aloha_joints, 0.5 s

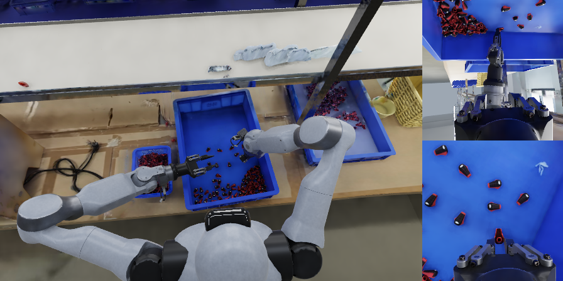R joints -120 -71 53 101 140 -27 9, 474 -171 40, 16 1 -99, 52 -85 7, 16. L joints 129 25 -67 -121 104 20 -16, 397 0 248, 29 -93 -24, 95 30 0, 41. Camera -35 32 1252, 47 -3 -88, -9 -100 -2
[2.245, 0.440, -1.177, -2.114, 1.821, 0.348, -0.281, 0.46, -2.087, -1.243, 0.918, 1.771, 2.436, -0.474, 0.163, 0.18]

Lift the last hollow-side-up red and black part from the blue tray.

[2.297, 0.453, -1.183, -2.078, 1.832, 0.439, -0.304, 0.47, -1.954, -0.967, 0.868, 1.774, 2.433, -0.542, -0.277, 0.11]
